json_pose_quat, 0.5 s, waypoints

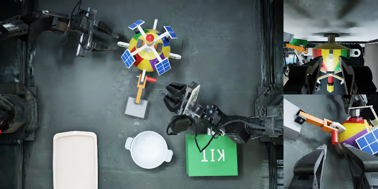R 80 -55 80, 52 80 -32, 68 -16 72, 27. L 234 104 72, -23 -92 -31, 97 -23 -2, 32. Camera -2 2 907, 8 1 -100, 0 -100 -1
{"right": {"position": [0.080, -0.055, 0.080], "rotation": [0.040, -0.487, -0.649, -0.584], "gripper": 0.027}, "left": {"position": [0.234, 0.104, 0.072], "rotation": [0.356, 0.632, 0.507, -0.466], "gripper": 0.032}}

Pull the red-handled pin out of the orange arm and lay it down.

{"right": {"position": [0.106, -0.025, 0.066], "rotation": [0.032, -0.491, -0.648, -0.581]}, "left": {"position": [0.226, 0.070, 0.064], "rotation": [0.357, 0.640, 0.499, -0.463], "gripper": 0.026}}
